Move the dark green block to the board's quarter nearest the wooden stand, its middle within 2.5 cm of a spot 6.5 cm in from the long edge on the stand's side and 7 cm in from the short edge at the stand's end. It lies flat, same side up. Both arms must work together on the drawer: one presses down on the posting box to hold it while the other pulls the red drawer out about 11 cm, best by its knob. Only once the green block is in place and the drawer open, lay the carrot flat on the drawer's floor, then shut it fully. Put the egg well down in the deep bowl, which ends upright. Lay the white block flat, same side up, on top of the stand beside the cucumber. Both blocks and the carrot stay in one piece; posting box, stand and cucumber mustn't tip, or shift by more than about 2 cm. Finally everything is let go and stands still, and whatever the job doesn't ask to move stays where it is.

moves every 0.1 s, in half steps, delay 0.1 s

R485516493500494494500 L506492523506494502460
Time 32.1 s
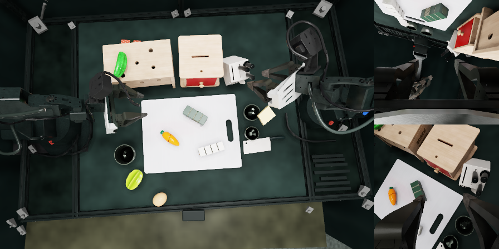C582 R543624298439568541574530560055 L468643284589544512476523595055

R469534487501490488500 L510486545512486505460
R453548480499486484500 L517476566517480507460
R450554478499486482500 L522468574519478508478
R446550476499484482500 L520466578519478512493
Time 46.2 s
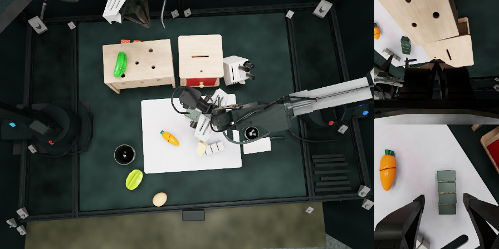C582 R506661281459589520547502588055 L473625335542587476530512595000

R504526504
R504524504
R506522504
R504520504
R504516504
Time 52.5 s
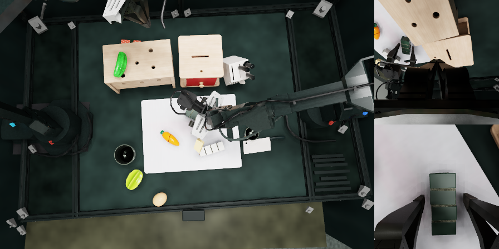C582 R506675284463591520547499588055 L473625335542587476530512595000

R505462490
R493498491
R489514493
R490524495
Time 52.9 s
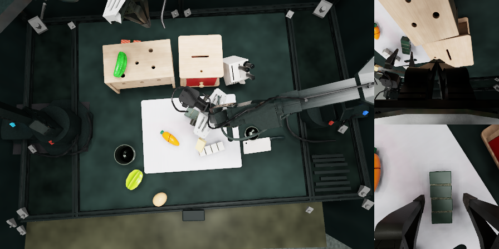C582 R506670284461590520548501588055 L473625335542587476530512595000

R496526498
R496524500
R498514500
R500514498
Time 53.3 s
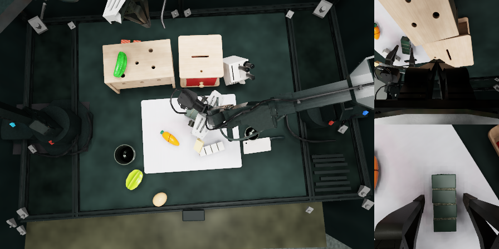C582 R505674284461590520547501588055 L473625335542587476530512595000

R498516500
R496516500
R498516502
R498512502
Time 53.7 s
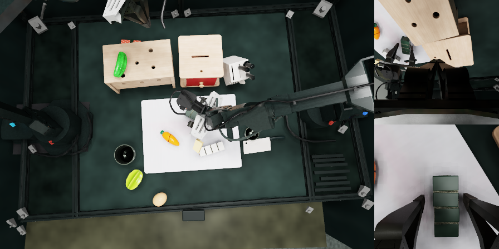C582 R504676284461590520547501588055 L473625335542587476530512595000

R500506500
hold
hold
hold
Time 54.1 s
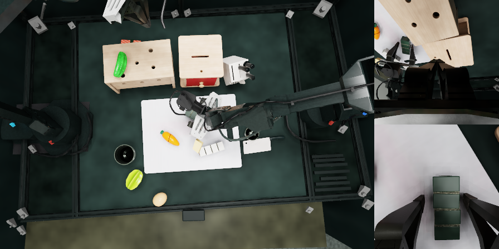C582 R504677284461590520547501588055 L473625335542587476530512595000

hold
R500476500
R500454500
R506438495
R509430491
R501464492
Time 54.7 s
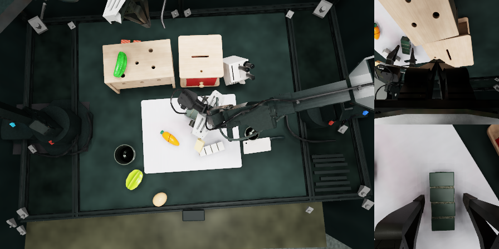C582 R507673284463591521548499588055 L473625335542587476530512595000

R491496493
R489508493
R490518497
R492522497
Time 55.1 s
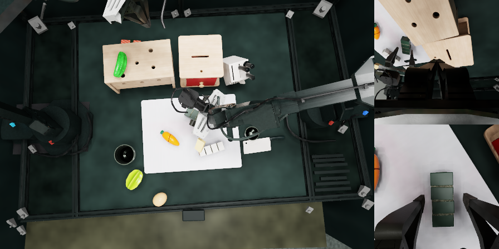C582 R506672284461590520547501588055 L473625335542587476530512595000

R494520500
R498514500
R498514498
R498516500
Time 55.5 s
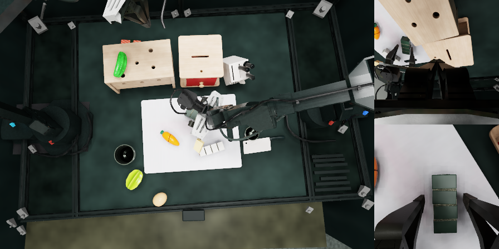C582 R505674284461590520547501588055 L473625335542587476530512595000

R496516500
R498518502
R500512502
R500506502
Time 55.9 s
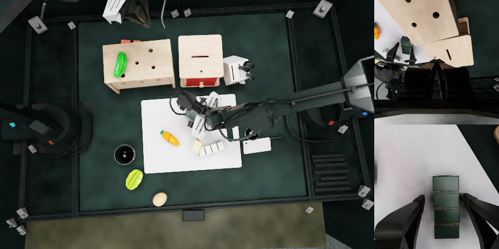C582 R504677284461590520547501588055 L473625335542587476530512595000

hold
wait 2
R504506502
R508508505500502496500
R506504502500502498495
